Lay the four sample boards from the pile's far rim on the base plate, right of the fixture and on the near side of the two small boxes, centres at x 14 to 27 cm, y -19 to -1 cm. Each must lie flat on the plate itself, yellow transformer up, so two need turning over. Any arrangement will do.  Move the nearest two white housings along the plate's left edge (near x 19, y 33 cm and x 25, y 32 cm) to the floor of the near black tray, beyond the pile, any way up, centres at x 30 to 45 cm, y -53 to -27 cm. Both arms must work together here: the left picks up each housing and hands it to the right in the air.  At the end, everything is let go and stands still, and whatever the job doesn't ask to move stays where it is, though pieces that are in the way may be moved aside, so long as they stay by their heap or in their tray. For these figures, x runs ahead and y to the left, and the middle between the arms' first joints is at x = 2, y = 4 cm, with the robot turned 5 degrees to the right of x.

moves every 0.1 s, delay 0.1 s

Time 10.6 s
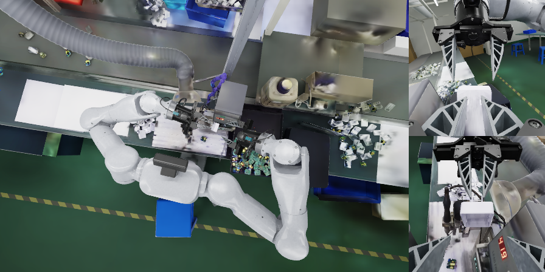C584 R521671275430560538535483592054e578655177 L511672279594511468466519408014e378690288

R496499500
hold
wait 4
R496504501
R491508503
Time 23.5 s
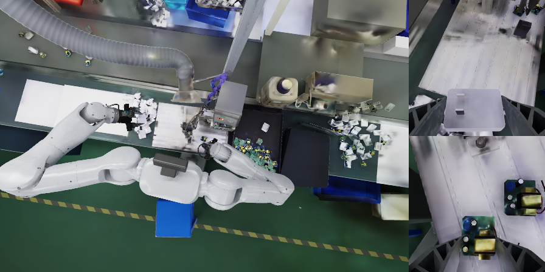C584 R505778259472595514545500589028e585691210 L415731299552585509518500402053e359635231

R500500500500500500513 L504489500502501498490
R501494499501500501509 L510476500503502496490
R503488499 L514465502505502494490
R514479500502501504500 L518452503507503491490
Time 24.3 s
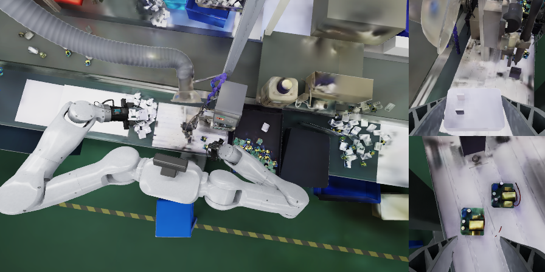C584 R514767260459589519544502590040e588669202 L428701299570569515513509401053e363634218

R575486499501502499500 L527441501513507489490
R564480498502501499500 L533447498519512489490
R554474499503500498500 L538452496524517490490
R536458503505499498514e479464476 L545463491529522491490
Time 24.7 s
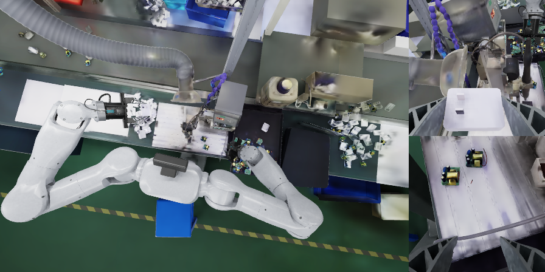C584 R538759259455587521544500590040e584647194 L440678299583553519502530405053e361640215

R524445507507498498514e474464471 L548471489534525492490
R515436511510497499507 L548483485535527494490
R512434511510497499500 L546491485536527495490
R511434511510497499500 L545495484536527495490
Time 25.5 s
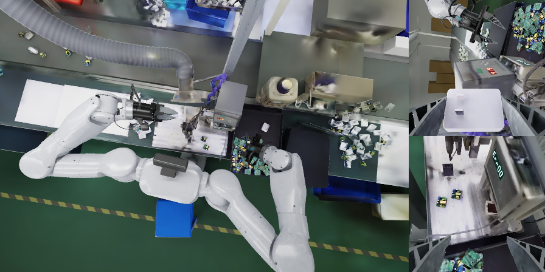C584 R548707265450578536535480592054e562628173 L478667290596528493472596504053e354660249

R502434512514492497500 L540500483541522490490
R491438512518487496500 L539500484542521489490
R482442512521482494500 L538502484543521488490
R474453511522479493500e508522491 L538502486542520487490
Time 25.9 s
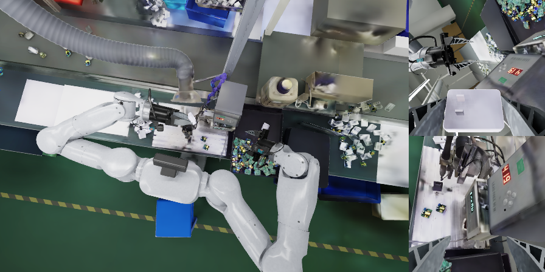C584 R545685269446572544520460590054e558630168 L492668285596524483491580559053e358667267

R469462510522478493500e514524496 L537502486542519487490e532526549
R465471508522477492500 L532501488535517489490
R464476507522477492500 L526500490527514491490
R461480506521477492500 L517500495517508494490
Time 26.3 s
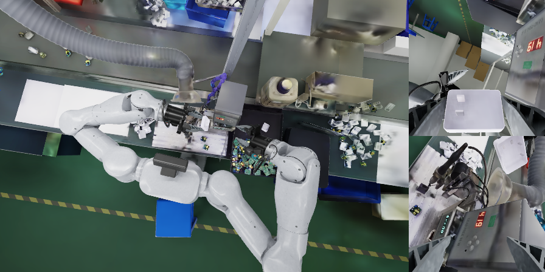C584 R533670273439564547487434574054e563638167 L505669280594521472520535592053e369676284

R461483506521477492500 L511500497510505497490
R464485505519478493500 L505500499505502498490
R467487504516480493500 L502499500
R476491502511486495500
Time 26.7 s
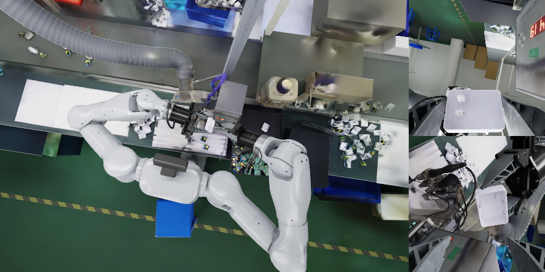C584 R519664276432559544459420544054e571644173 L508668279593521469527521594053e373678289

R484494501507491498500
R493497500503496499500
R497499499e504506504
Re503505502
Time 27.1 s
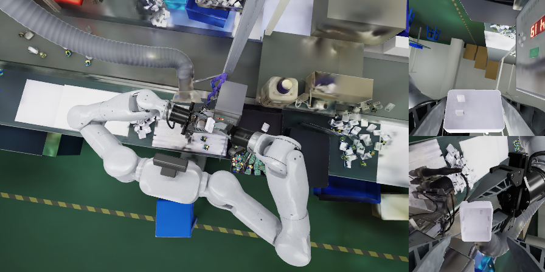C584 R514662276430558542452419533054e576648178 L508669279593521469527521594053e373678289

hold
hold
hold
R496505502
R492509505
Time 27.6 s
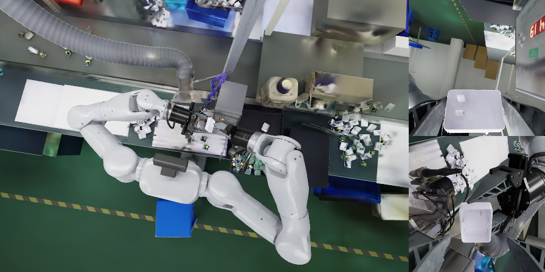C584 R513662276430558542452418532054e577648179 L509669279593521469527521594053e373678289

R486513507
R483516508
R484514506
R487510505
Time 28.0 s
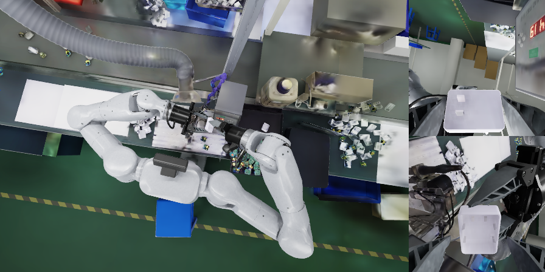C584 R509668280430558542452419533054e579650182 L509669279593521469527521594053e373678289

R492505502501499501469
R496502500501499501469
R500501500500500500482
R500500500500500499487
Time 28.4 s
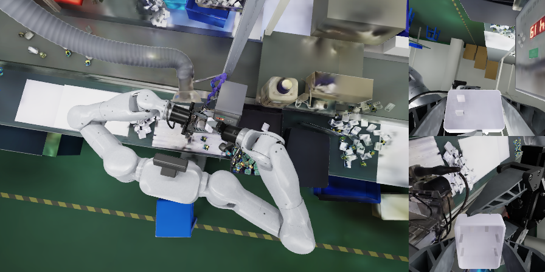C584 R506670280429557542453418532037e581651185 L509669279593521469527521594053e373678289

R500500500500500499487
R500500500500500500487
hold
hold
L500500500500500500514
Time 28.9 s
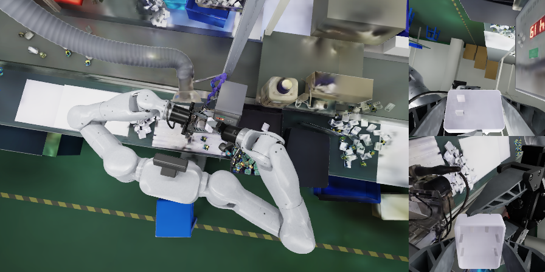C584 R506670280430557542452418532037e581651185 L509669279593521469527521594053e373678289

L500500500500500500511
R505500499498502500490 L494499502500500500507
R511500499497504501490 L489497504
R524498497494509501490 L482496508496497503500
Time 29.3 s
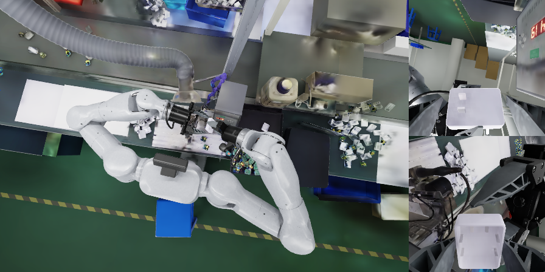C584 R508670280430558542453419535037e579649182 L506668279592521468528521594064e371677287

R534497495491513502490 L478495510493495505500
R550496494488519502490 L484497508486491509476
R559495492485523502490 L492498505479487514476
R565496492484525502490 L500500500474485518488
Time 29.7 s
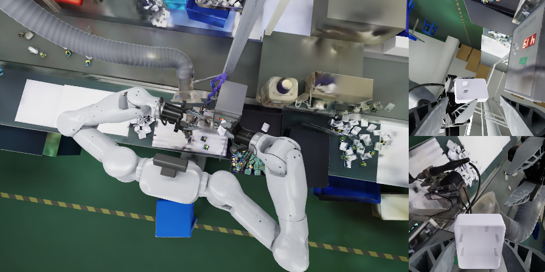C584 R522669277437562546465424555037e572644174 L501667282593525473515541590046e367673283

R567499492483525502490 L506500498471483520500
R565510494481525500490 L510502494467483522500
R562520497479525498490 L513503492464481524500e525470528
R552536501479522496490 L513504493466482524500e528470527
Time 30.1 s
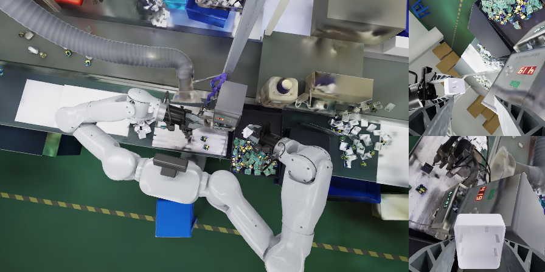C584 R552672274455576547494446584037e564635171 L504667282589541481477578559040e372666289

R543547505479519494490 L511504493470485522500e529473525
R532555508479515493490 L508500496483491512500
R525559511480512492490e517480543 L506499500491494506500
R521561512481510493490e520486549 L503500501496498503500
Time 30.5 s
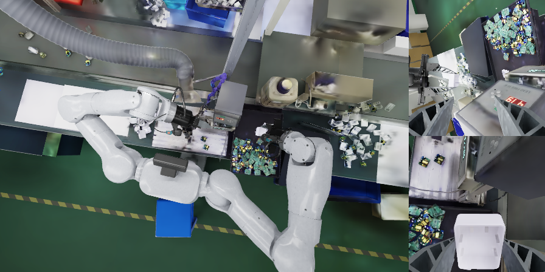C584 R568693277475592531512471595037e568627183 L507668280582554480451583526040e380659296

R521562511480510493490
R518564512482509493490
R515565513485507494490
R512566513488505495490
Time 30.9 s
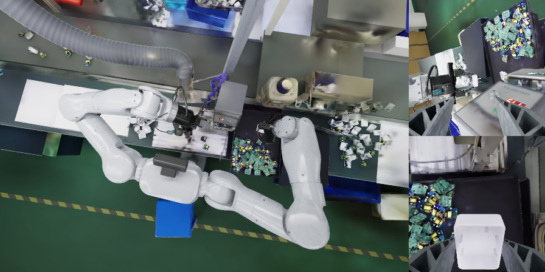C584 R576714282489598513522490597037e575626201 L508668280581555480451583526040e382658297

R510566514489503496490
R506567514492501497490
R504568515495500496490
R503563511496499497490
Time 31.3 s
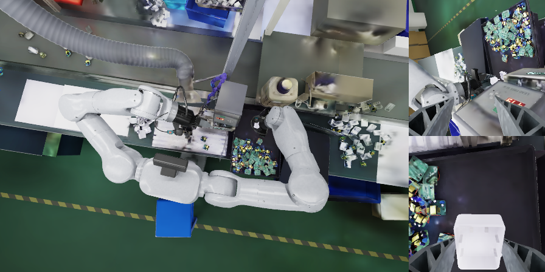C584 R581743291497600503526498597037e582635225 L508668280581555480451583526040e382658297

R502559510497498497490
R501553506497499498490
R500548501497499499490
R500536499
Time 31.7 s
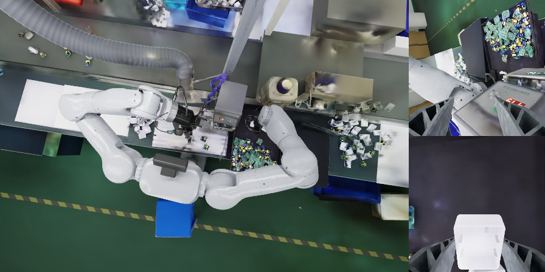C584 R582764295500600501524499597037e582643240 L508668280581555480451583526040e382658297

R499526497
R499517499
R499513500
R500507501
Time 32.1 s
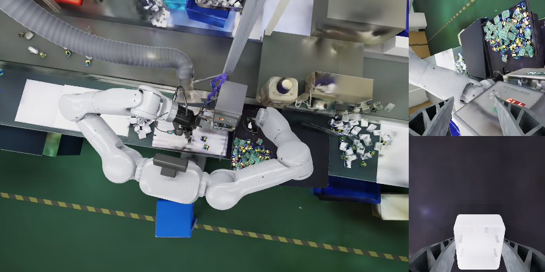C584 R582771295500600500524500597037e581647244 L508668280581555480451583526040e382658297

R500502500
hold
hold
R500499501501500500514
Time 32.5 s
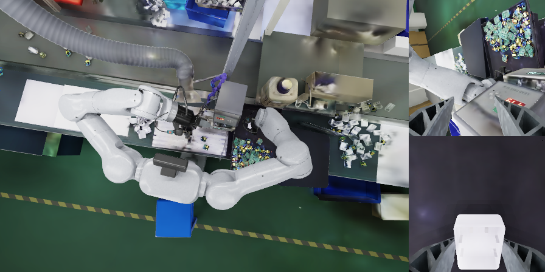C584 R581772294500600499524501597037e581648245 L508668280581555480451583526040e382658297

R500499501501500500514
R500494501500500500509
R500488500
R503477497500501501500
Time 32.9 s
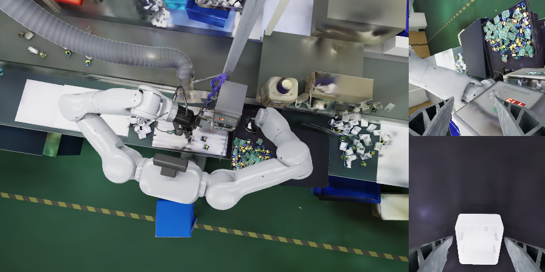C584 R581770295500600500524500597049e582647243 L508668280581555480451583526040e382658297

R505470493501503502500
R512477482502507505500
R518486469501510507500
R524495457501514510500
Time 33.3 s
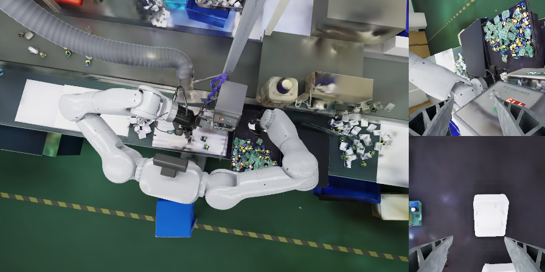C584 R585762288495600500530502595049e584644233 L508668280581555480451583526040e382658297

R525497454502516512500
R521503462502515510500
R515505475503513509500
R506508487502509506500
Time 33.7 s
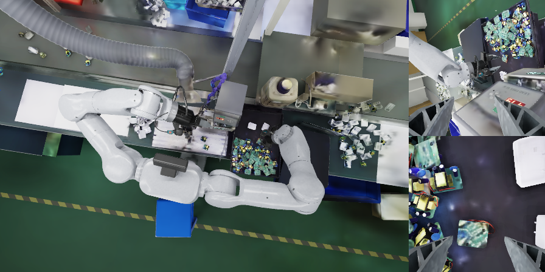C584 R594763269479598504549507587049e588648215 L508668280581555480451583526040e382658297

R502511497501506503500
R498507501501503502500
R499503499
hold
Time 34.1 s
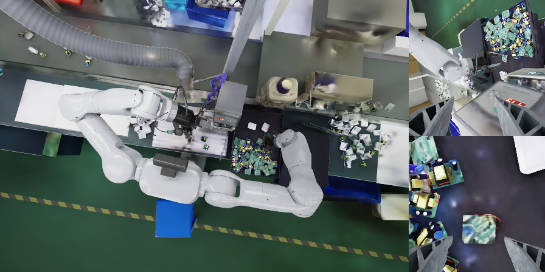C584 R595765268477597505553508584049e588651212 L508668280581555480451583526040e382658297

hold
hold
R498505501
R497510502
R496514501
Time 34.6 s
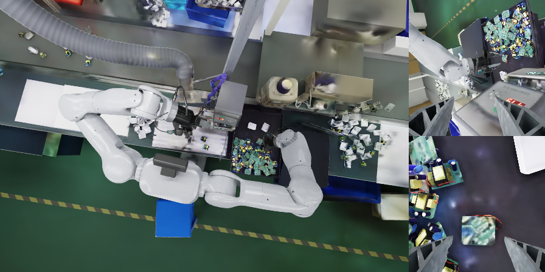C584 R594767269477597506553508584049e589653212 L508668280581555480451583526040e382658297

R496516500
R496515499
R496513498
R498508498499501501472
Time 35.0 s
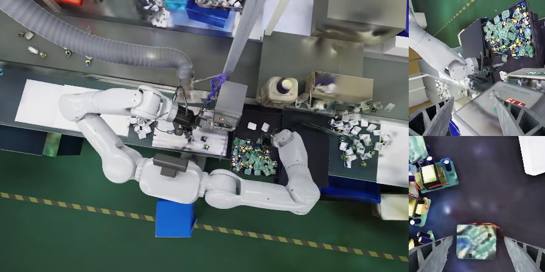C584 R593772270477597506553507584049e589657212 L508668280581555480451583526040e382658297

R499504498499501500472
R500501498499500500485
R500500499500500500486
R500501499500500500486
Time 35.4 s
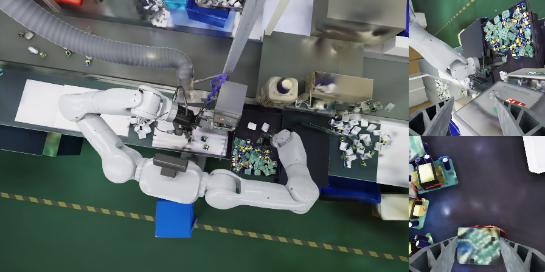C584 R593773269476597506554508584037e589658212 L508668280581555480451583526040e382658297

hold
hold
R499494500
R499488500
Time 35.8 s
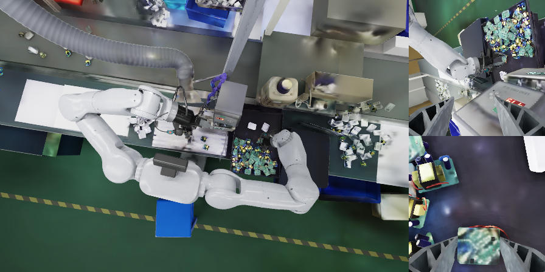C584 R593773269476597505554509584037e589657212 L508668280581555480451583526040e382658297

R500472503
R500459504
R498446508505500502490
R495441506506500504490
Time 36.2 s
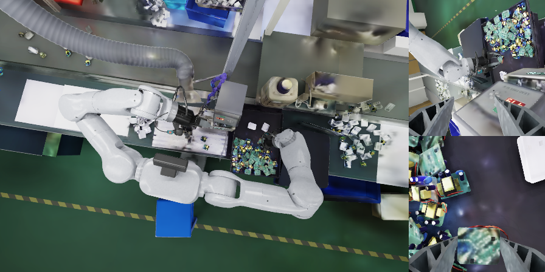C584 R590759269473596507554509583037e586647209 L508668280581555480451583526040e382658297

R493436505507501505490
R489433506509502506490
R485433505509502506490
R482435504509502507490
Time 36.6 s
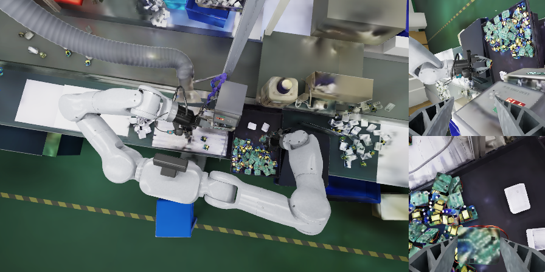C584 R585736271464592517556507583037e580632204 L508668280581555480451583526040e382658297

R478437503508502506490
R474439501508502505490
R469441500507501505490
R467443500506501505490
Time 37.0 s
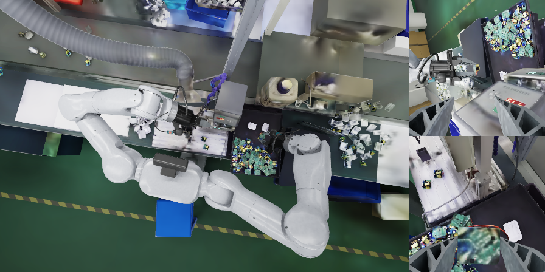C584 R572708272454584529557504582037e568620193 L508668280581555480451583526040e382658297

R465444500506501504490
R463445499506501503490
R461447499506501503490
R460448499506501503490
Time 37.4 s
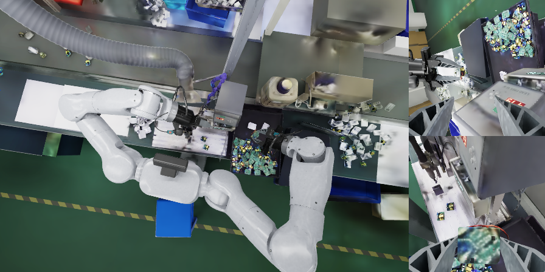C584 R555686272448578536559502581037e557615183 L508668280581555480451583526040e382658297

R454457501507496503490
R448465504508492503490
R441481508508487502490
R439494510508483501490
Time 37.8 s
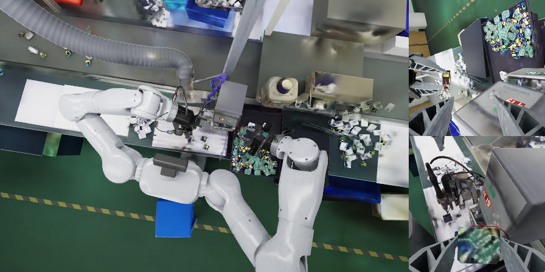C584 R537673274442572538553498585037e551615178 L508668280581555480451583526040e382658297

R446502509506483501490e522507512
R455504508505485501490e523505516
R469503505503490501490
R481502502501494501490
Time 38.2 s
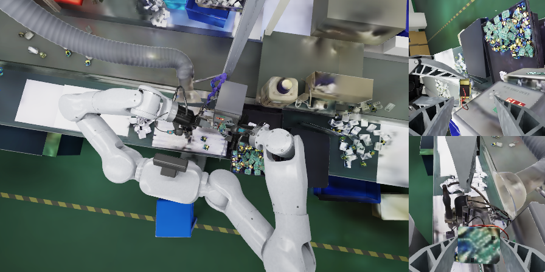C584 R516673278433568531533490594037e557616181 L508668280581555480451583526040e382658297

R492501501501497500490
R497501500
hold
hold
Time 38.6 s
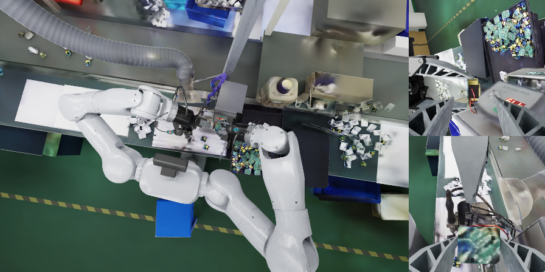C584 R514673278433568530531489595037e559616183 L508668280581555480451583526040e382658297

hold
L505503499
L510507497
L516511495
L520514494
L517513493
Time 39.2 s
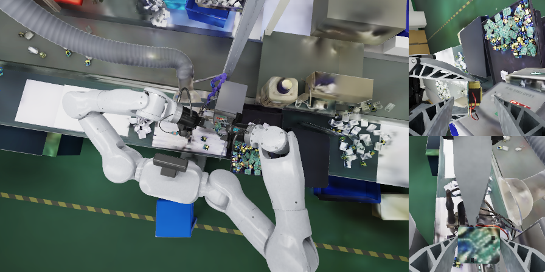C584 R514673278433568530530489595037e559616183 L513672279581555480451583526040e386659299

L513510495
L507505498499500500466
L503502499499500500466
L501501500500499500481
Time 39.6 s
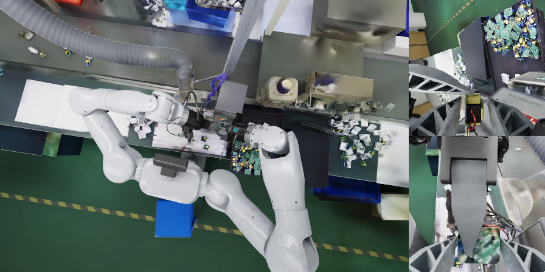C584 R514673278433568530530489595037e559616183 L517674278581555480451583526016e390659302

L501501500500499500490
L501500500500500500490
L500500500500500500491
hold
